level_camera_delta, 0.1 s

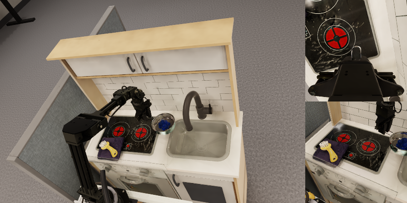R -277 776 674, -1 100 0, 56 1 83, 18. Camera 852, -23 70 68, 95 31 0

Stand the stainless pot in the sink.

R533508481501503500482
